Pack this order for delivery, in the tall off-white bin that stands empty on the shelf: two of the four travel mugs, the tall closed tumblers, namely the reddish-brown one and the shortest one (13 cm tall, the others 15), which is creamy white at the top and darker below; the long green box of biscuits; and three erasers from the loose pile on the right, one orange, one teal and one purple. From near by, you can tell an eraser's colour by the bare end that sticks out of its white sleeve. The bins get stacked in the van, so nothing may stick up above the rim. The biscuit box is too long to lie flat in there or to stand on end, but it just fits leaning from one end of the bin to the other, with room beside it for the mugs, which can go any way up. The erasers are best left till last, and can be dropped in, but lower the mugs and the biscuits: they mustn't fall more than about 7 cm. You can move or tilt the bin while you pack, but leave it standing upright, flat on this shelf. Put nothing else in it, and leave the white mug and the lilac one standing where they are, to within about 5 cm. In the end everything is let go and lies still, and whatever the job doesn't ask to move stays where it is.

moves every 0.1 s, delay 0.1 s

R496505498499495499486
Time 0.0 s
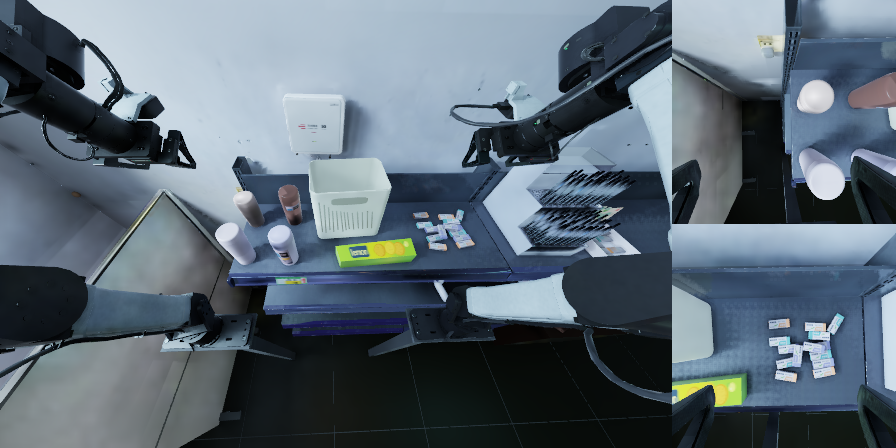C552 R588561345499587549600499504098 L411561337500588548600499502098

R492510496499490498486
R486518493498483497493
R481518492499478497500
R476517491500474497500
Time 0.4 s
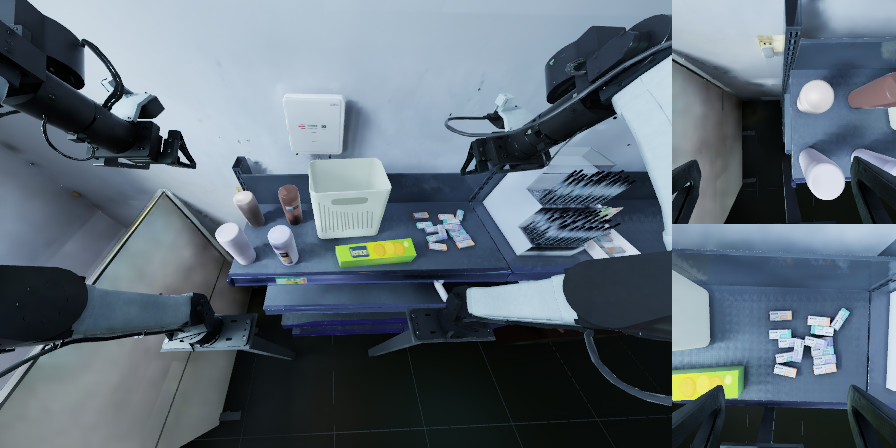C552 R586568343496590543599497514084 L411561337500588548600499502098

R475517491501472497500
R475518491500472497500
R475518490500472497500
R475518491501472497500
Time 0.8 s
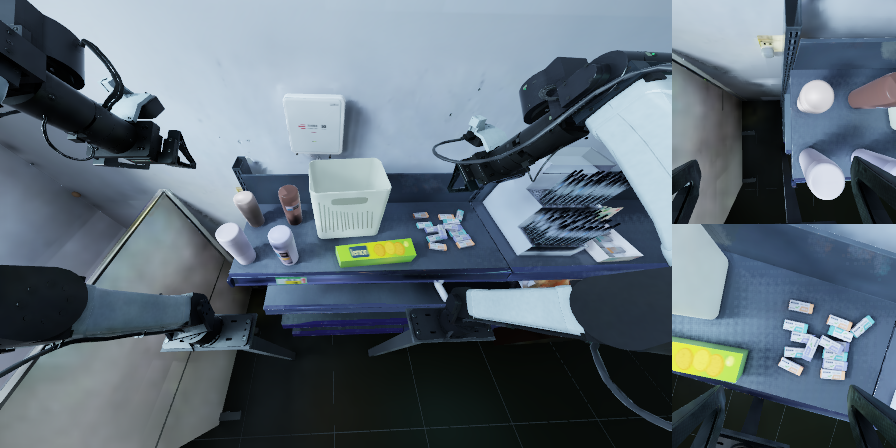C552 R580576340489592537592496539084 L411561337500588548600499502098

R475518491501471497500
R475518490501471497500
R476518491500472497500
R476518491500472498500
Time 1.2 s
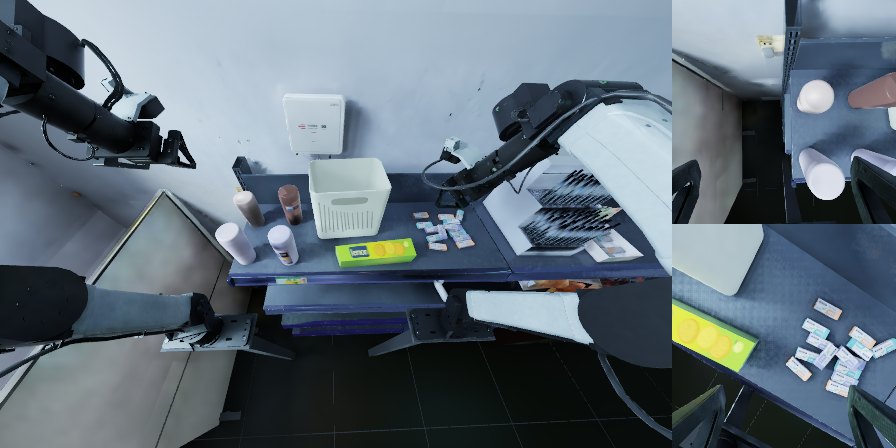C552 R573583337483594530578494563084 L411561337500588548600499502098

R476519491500472498500
R476520491500472498500
R476520490500472498500
R477520490500472499500
